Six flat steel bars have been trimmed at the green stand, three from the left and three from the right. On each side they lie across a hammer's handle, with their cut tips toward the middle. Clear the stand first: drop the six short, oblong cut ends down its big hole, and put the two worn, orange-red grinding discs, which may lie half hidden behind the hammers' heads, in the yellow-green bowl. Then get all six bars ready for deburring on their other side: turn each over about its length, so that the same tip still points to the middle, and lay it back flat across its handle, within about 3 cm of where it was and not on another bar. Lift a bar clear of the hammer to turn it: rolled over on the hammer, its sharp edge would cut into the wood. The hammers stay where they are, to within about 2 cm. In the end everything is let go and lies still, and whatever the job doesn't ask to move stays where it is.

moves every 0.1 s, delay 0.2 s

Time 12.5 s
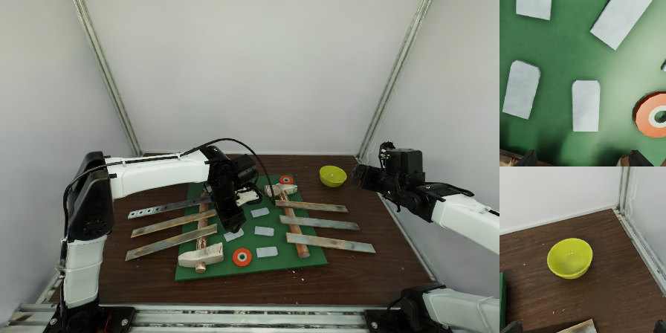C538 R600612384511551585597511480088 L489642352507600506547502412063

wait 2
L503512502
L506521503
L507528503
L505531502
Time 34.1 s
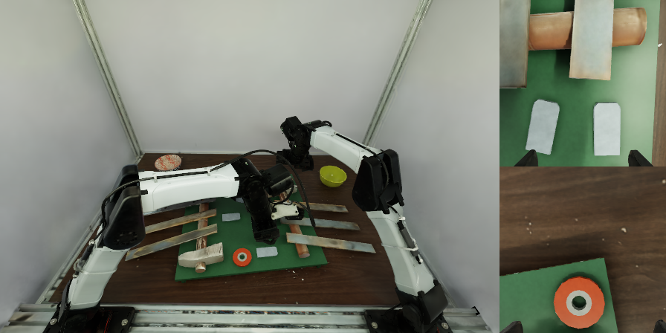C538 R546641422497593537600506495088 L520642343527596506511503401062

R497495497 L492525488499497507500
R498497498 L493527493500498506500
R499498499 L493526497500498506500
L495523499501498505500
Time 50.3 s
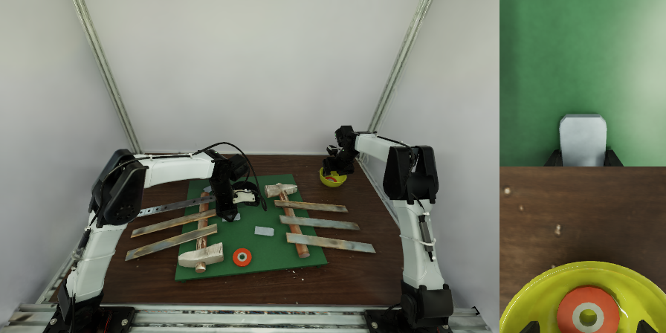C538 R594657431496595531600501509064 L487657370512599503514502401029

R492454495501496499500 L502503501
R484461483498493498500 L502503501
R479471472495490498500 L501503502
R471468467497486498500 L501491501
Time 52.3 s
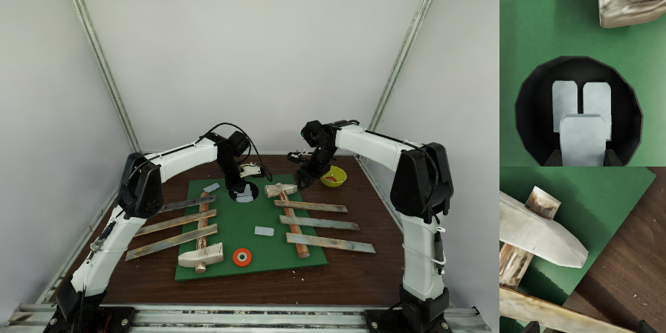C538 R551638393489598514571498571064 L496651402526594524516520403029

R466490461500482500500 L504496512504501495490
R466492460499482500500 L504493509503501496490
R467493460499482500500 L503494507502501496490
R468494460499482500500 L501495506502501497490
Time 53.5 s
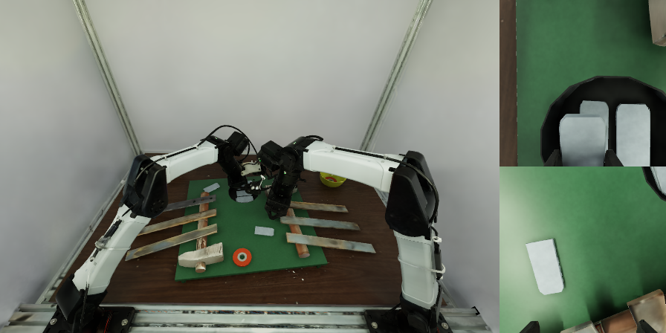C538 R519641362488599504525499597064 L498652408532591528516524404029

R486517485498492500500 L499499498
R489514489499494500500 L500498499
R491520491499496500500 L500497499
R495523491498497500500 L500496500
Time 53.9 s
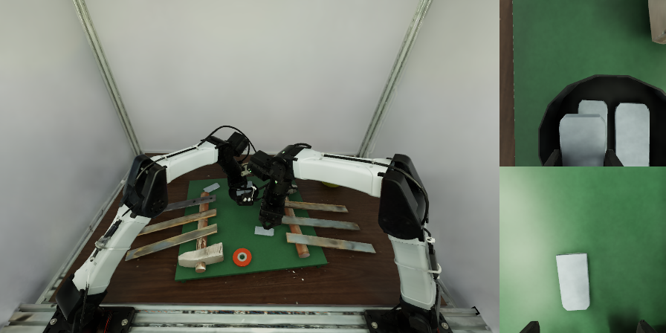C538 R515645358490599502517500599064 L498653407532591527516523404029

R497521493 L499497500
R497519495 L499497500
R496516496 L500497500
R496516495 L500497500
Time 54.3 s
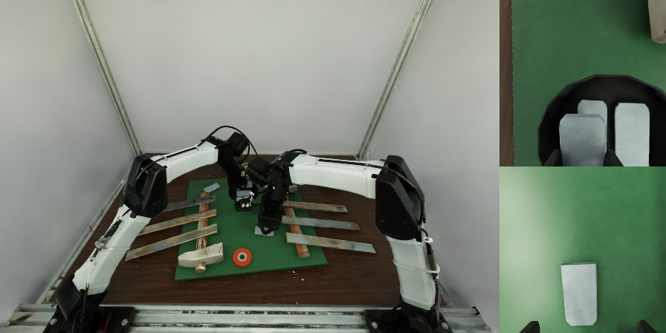C538 R514649357490600501515500599064 L498653407532591527516523404029

R497515495 L500497500
R497515494 L499497500
R498515494 L500497500
R498516494 L500497500
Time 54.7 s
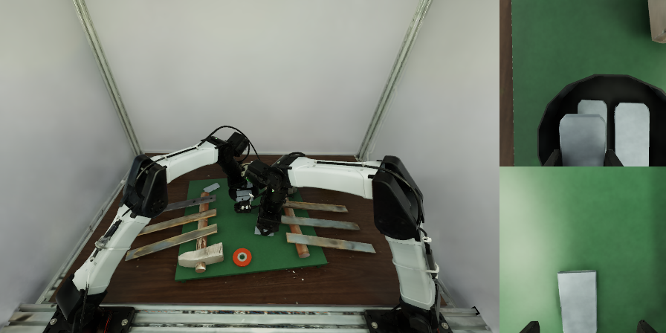C538 R514652357490599502515500599064 L498653407532591527516523404029

R498515494 L500498500
R497512494
R498509494
R498507494
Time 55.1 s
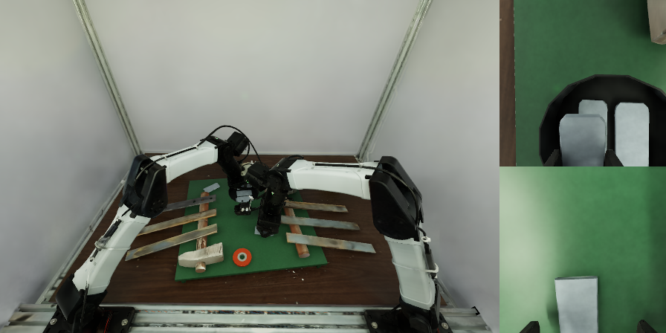C538 R514654357490599502515500599064 L498653407532591527516523404029

R499507493
R499507493
R499506494
R498504495
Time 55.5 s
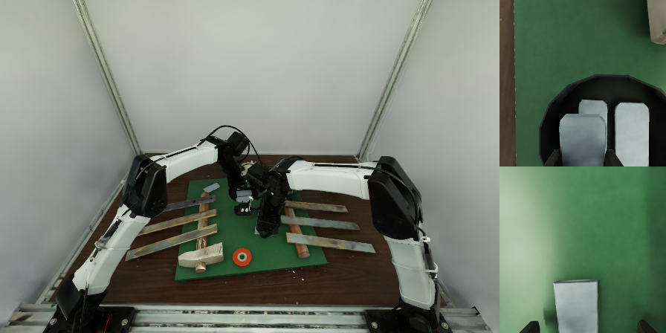C538 R514655357490599501515500599064 L498653408532591527516523404029

R498502497
hold
hold
hold
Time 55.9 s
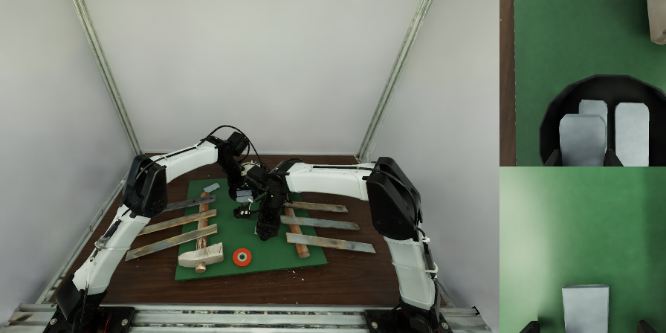C538 R513656356489599500514501599064 L498653408532591527516523404029

hold
R501502501 L500499500500500500518
R501505501 L500499500500500500518
R501505500500500500460 L500499500500500500517
R500504501500500500460
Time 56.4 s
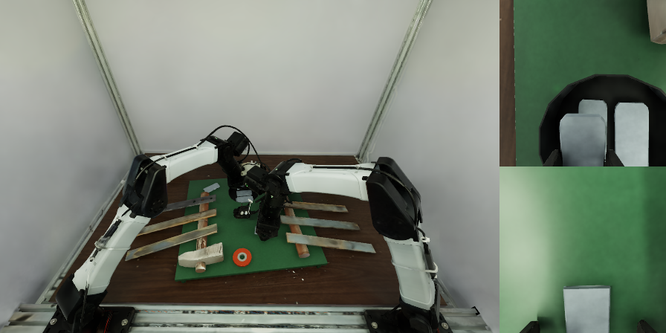C538 R513656356489599500514501599064 L498653407532591527516523404037

R500502500500500500461
R502502500500500499483
R502502500500501499483
R502502500500501499483
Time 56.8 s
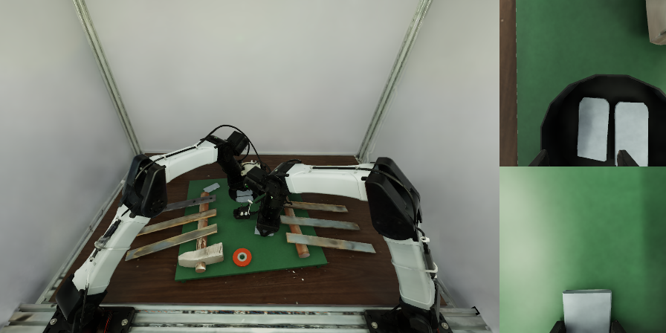C538 R513657356489599500514501599029 L498652407532591527516523404046

R502502500 L491490497500497498500
R501501500 L482479493500493495500
R501502500 L476471490501491494500
R502502500 L471466492502488490500
R502501500 L471469494503487487500
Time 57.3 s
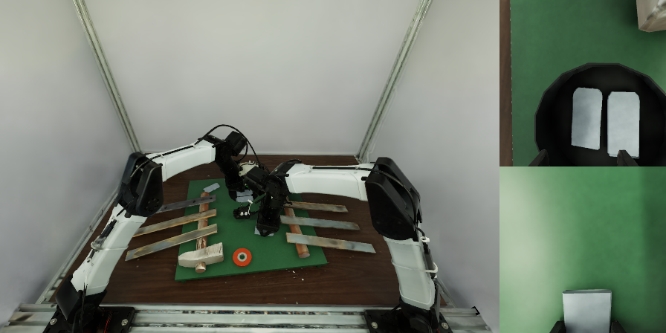C538 R513657356489599500514501599029 L493649404531591527519522404046

R501501500 L470481491502486487500
R502489500 L469488491501486487500
R502476500 L470490491501486487500
R502466500 L473489492501486486500
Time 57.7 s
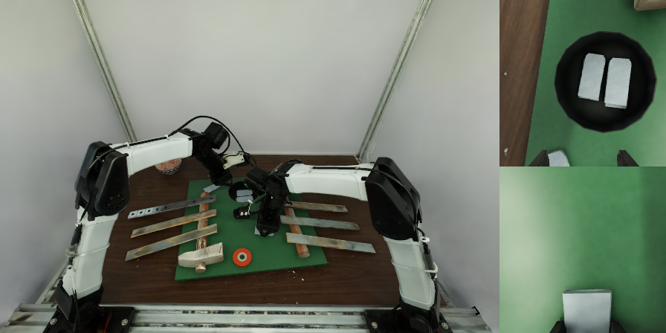C538 R513657356489599500514501599029 L481637400535587534533522408046

R495460514504499502490 L472488492502486486500
R487457530508497507490 L471488492502486486500
R483461540510496509490 L471490491501486486500
R484472546511495509490 L471491491501486487500
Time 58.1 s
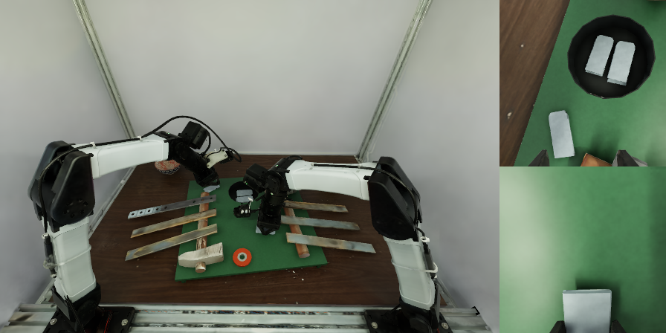C538 R513652356490599500514502599029 L471633396539583539546520413046

R485480551512495509490 L471492491501486487500
R484483553513494509490 L471494490500487487500
R484482542512495509490 L481499494500490489500
R480479545513494511490 L481499494499490490500
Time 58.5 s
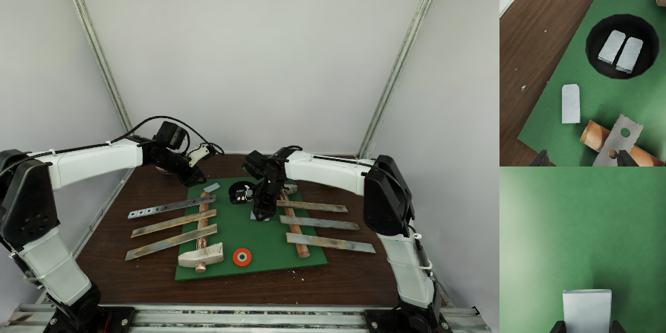C538 R509649366484599506510496599029 L460627391541578547559516421046

R479478548514494512490 L480500493499490489500
R475478557516493514490 L473501489498489489500
R480479547514495512490 L479502493499491490500
R480480547514495512490 L478499494500491490500
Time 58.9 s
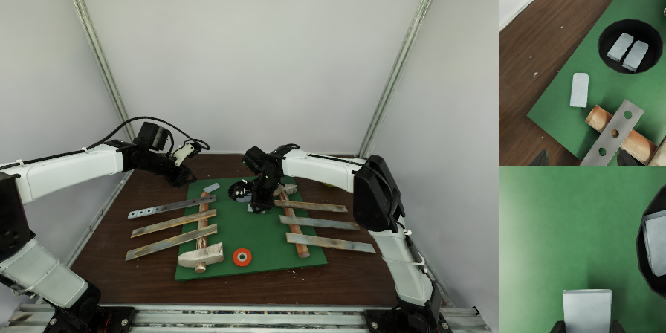C538 R505650378479597513506488599029 L450623387542574553570511429046

R477479547514494513490 L479501493500491490500
R473478552516493514490 L475504490498490489500
R477478546514494513490 L479503493498491491500
R482480541512495512490 L491505498499495493500
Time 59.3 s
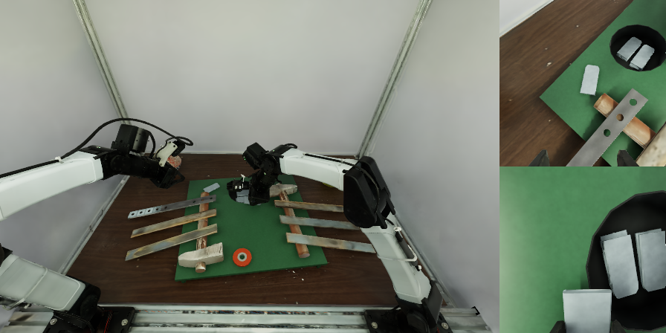C538 R502652387474595519504482598029 L442619385542569558577507436046

R483478535511495512490 L501510501498499496500
R482478534512495512490 L504516502496500497500
R483481531511496511490 L504516503496500498500
R485482529510497510490 L504516503497500498500
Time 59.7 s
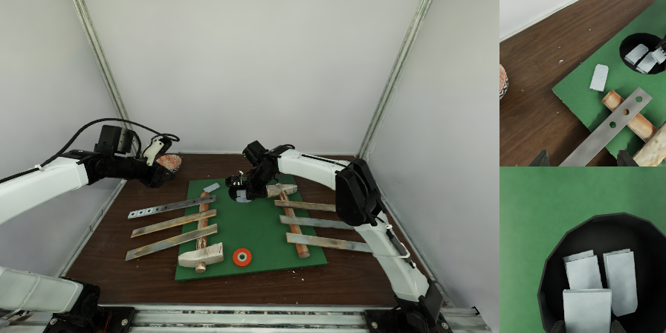C538 R498654396468592524501475597029 L437616383542566562581504441046

R486479527509497510490 L504516503497500498500
R486473526509497510490 L503516503497500499500
R486469526510497510490 L502512503
R486470526510497510490 L502508503
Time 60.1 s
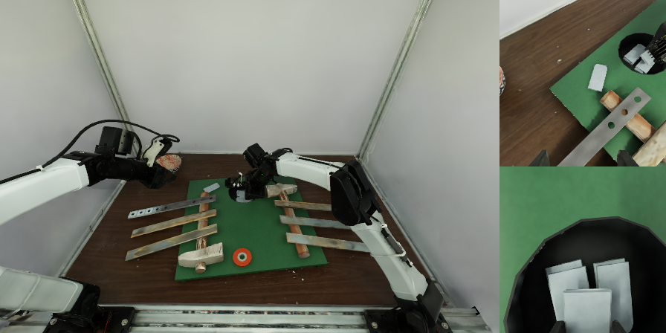C538 R497659399466591525500473596029 L438618383543566561581502442046

R487472524509497510490 L501503501
R488473520508498509490
R490472518507498508490
R490469517507499508490
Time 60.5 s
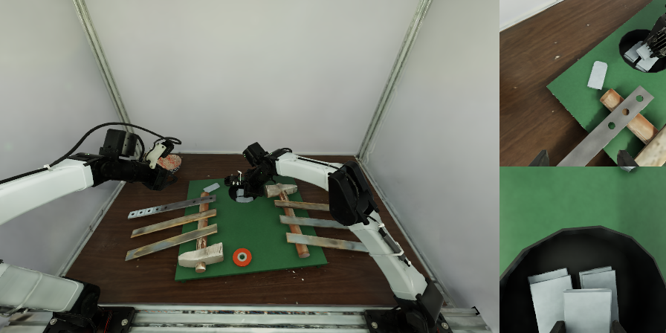C538 R496659402464589527499471596029 L438620384543567561581501442046

R490468516507499508490
R491469515507499508490
R492470514507499507490
R493472514506499507490
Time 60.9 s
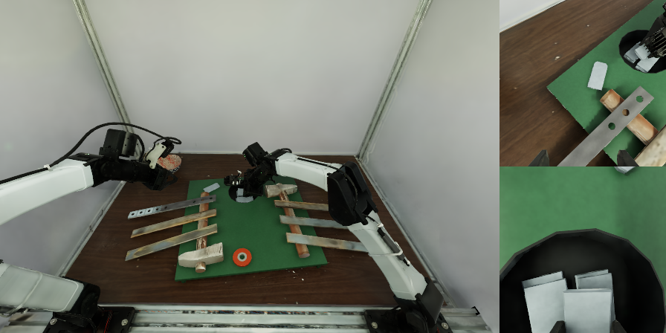C538 R495658403463589527499470595029 L438620384543567561581501442046

R495477511505499506490
R497484506503499504490
R499492501
R499494498
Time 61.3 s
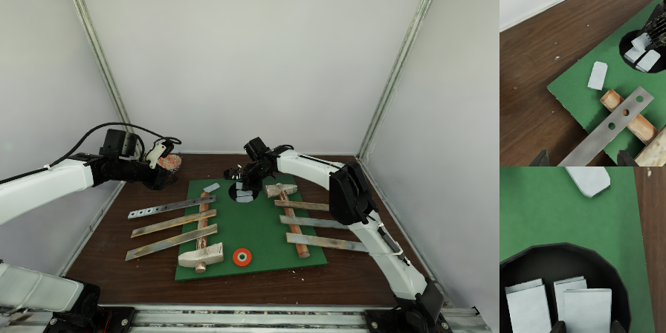C538 R494653407458585531501466594029 L438620384543567561581501442046

R499495498
R499495498
R499495498
R499495498
R500495499
R501495499
R501495500
R501495499
R501496499
R501496499
hold
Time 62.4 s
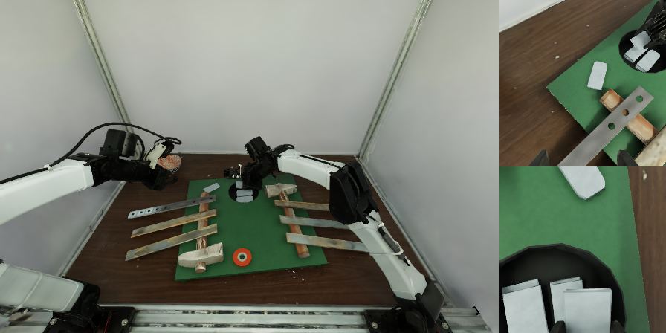C538 R494652407457585531500465594029 L438620384543567561581501442046

R501503499
R501506499
R501507499
R502507499
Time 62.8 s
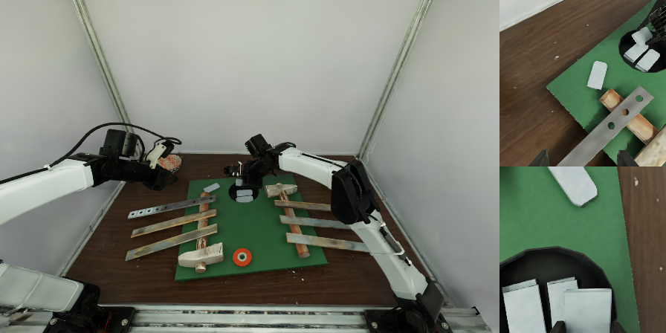C538 R493650407456584532501464593029 L438620384543567561581501442046

R502507499499500499533 L510507509495503505516
R501507499499500499533 L519514517491505510516
R501506499499500499528 L518513519491505510511
R500505499 L519513524491505512500
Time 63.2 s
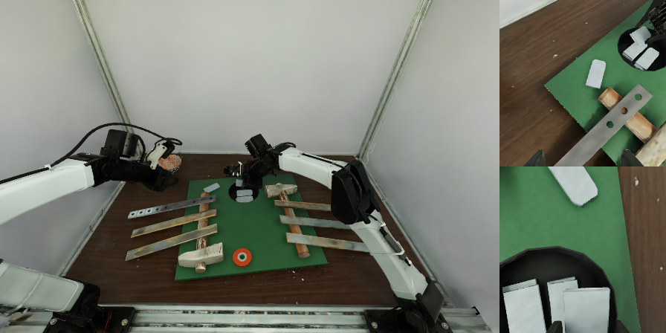C538 R494650407457584532501465594060 L441623384543571556580500439061

R501504500 L516512524491505514500
R501504500 L514506523494504512500
R501496487498500498526 L515511521492505513500
R501488474496501497526 L512515517491504514500
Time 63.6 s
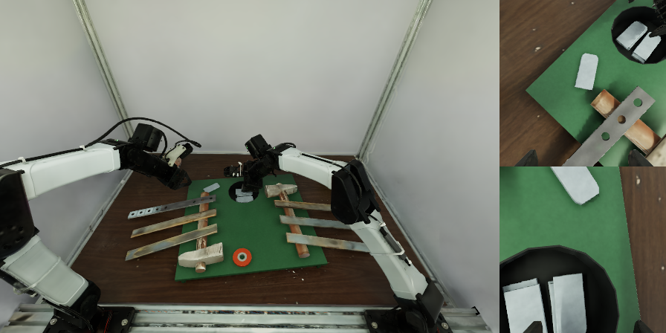C538 R494650407457584532501465594060 L449628391539581545575501434062

R502482468495501496517 L513512520491504514500
R499474460495501496500 L515515521491505514500
R498472455495502497500 L514519518489506515500
R501479454494503496500 L512518517490505515500
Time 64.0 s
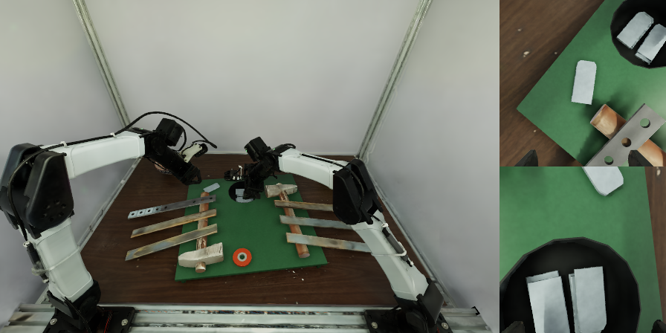C538 R494649400459587528498469595086 L455633397532588535571502430062

R503488453493504494500 L513520516489506515500
R504492453493504494500 L513523514488506516500
R505496455492504493500 L512523514488506515500
R506496453492504493500 L507523509490505514500
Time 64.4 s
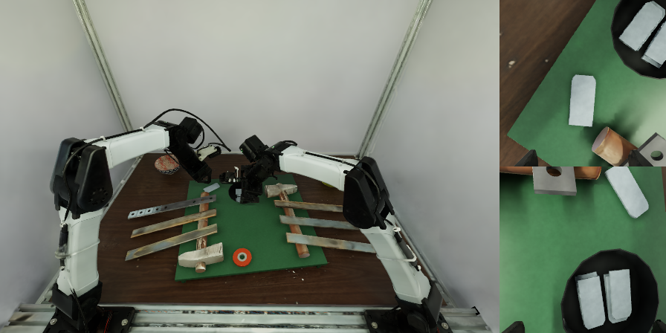C538 R493644386462590523497474596086 L462639403524594524566503425062

R504494453493504494500 L500523501490504512500
R506495454493504494500 L496518497492503510500
R506495452493504494500 L494513499494502508500
R505496453493505494500 L494513499496501506500
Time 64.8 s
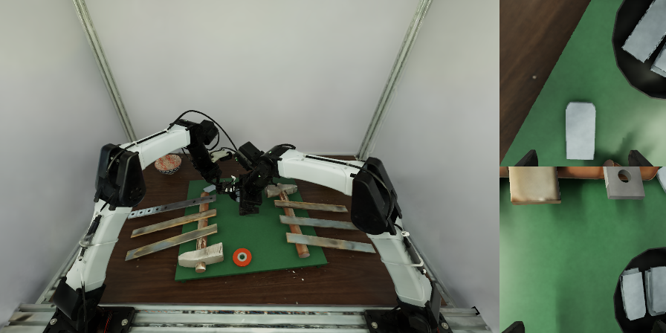C538 R493644372467593516496482598086 L466647407516598515562502422062

R506498454493505493500 L494513498496501505500
R506499453493505493500 L495514499497500505500
R507501452492504493500 L495515500497500504500
R508501454493504493500 L496515501498500504500
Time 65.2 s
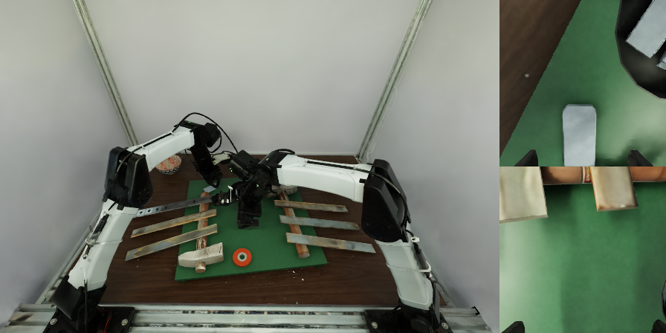C538 R493643360471595511496487599086 L466649406513598512562501421062

R508502454493504493500 L496513501499500503500
R507503453493505493500 L497513502
R507505455493505493500 L497514502
R507508461493504493500 L497512502
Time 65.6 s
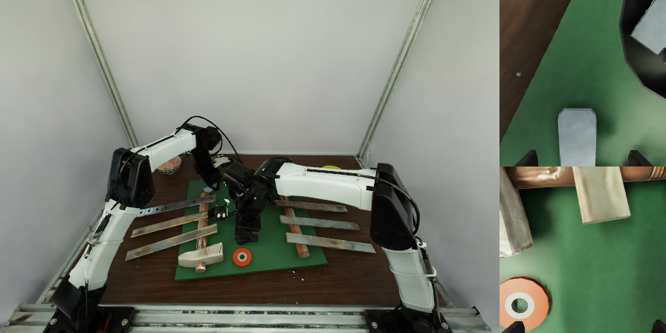C538 R493644344476597504497495600086 L465653406512599509562500421062

R507510468494504494500 L497509502
R507508480496504495500 L497506503
R506511488497503497500 L497505502
R503511493498503498500 L497504502
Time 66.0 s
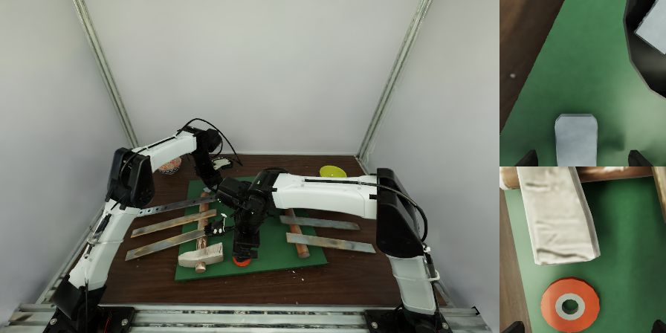C538 R494648334481598500498500600086 L465655406512599509562500421062

R503510495 L497504502
R500510497 L497503502
R498510497 L498503501
R498511497 L499503501
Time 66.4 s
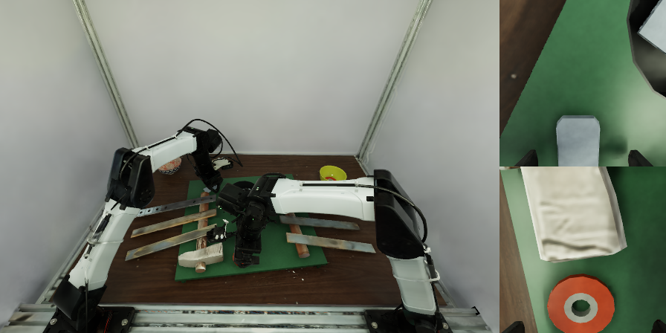C538 R495651333483599499500501600086 L465655406511599510562501421062

R498509497 L499502500
R499509497 L500502500
R499511497
R500514496
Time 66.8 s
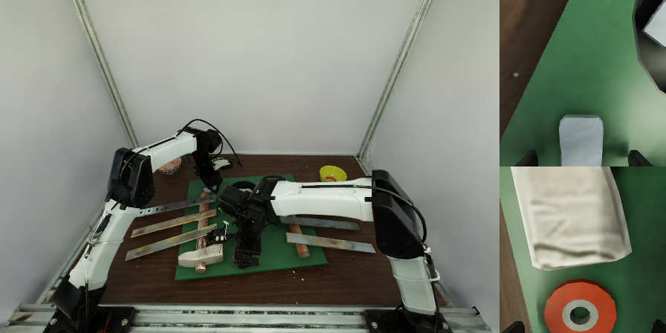C538 R495652333482598500500501600086 L464656406510599510562502421062

R500512496
R499510497
R499508497 L500498501
R499507497 L500498501
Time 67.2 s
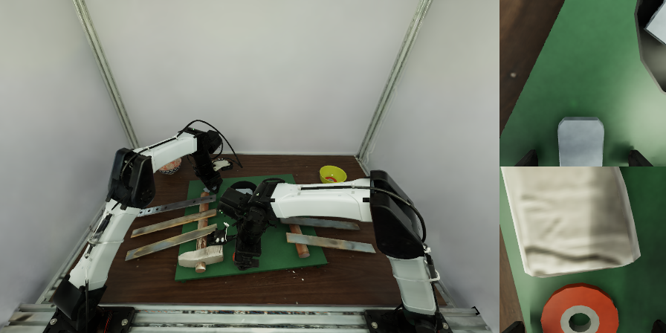C538 R495654333482598500500500600086 L464657406509599509562501421062

R500507496 L500498501
R500507496 L500498501
R501507496 L500498501
R501507497 L500498501
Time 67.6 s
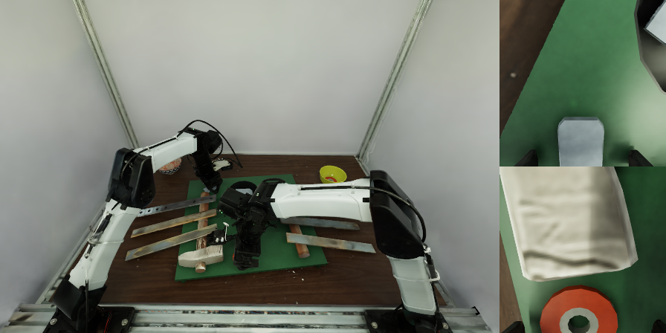C538 R495654333481598500500500600086 L464657406509599509562501421062

R501507498 L500498500
R501507499
R501507499
R501506499
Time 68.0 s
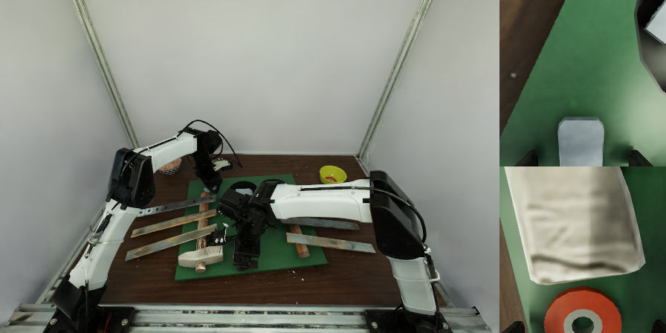C538 R495654333482598500501501600086 L464656406509599509562501421062

R501503499
hold
hold
hold
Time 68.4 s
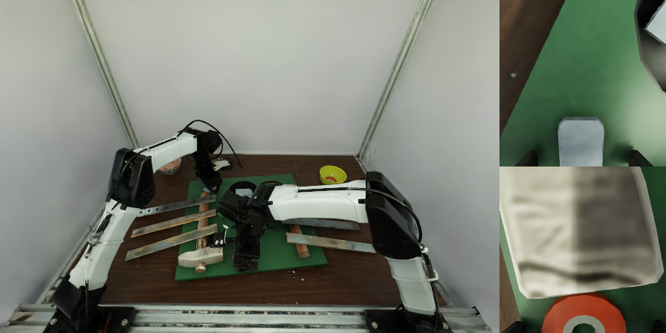C538 R495656332483599499501501600086 L464656406509599509562501421062

R501502500 L500501501
R500504500 L500504501
R500503500501499501460 L500504501500500500460
R499502501501499501460 L500503501500500500460
R499502500500500501466 L500503500500500500464
R501502500500500500483 L500504500500500500484
R501502500500500500483 L500504500500500500484
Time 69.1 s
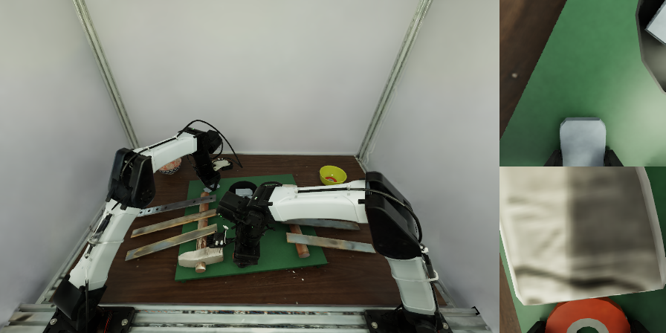C538 R495657333482598499501501600056 L464656406509599510562502421029

R501502500500500500483 L500504500500500500484
L500504500
R501502500 L499504499
R501502500 L499503498
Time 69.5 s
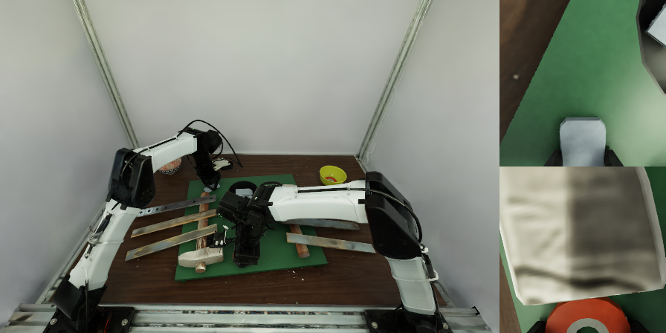C538 R495657333482598499501501600056 L465657407510599510562502421029

R501502500 L499503498
R501484500 L499485498501500500490
R502466500 L499467498502500499490
R512451510500503500490 L499451498505500498490
R520436521501506501490 L499435498508500496490
